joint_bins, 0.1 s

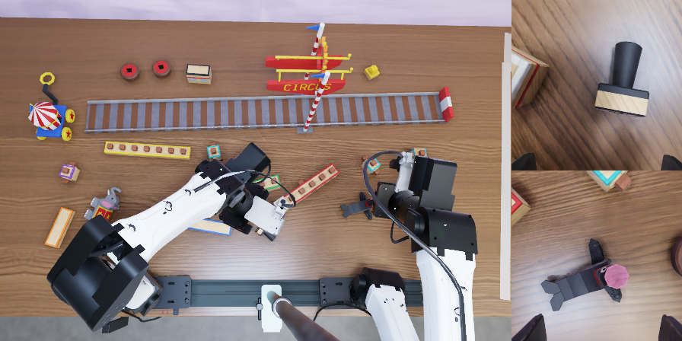R joints -9 52 46 -60 0 1, 204 -281 168, 41 -6 -91, -17 -99 -1, 47. L joints -44 94 55 -44 21 73, 174 2 79, -16 -35 -92, -89 46 -3, 59. Camera 40 21 912, 28 -2 -96, 0 -100 2

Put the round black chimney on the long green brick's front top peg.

128 128 128 128 128 128 125 126 130 129 128 126 130 157
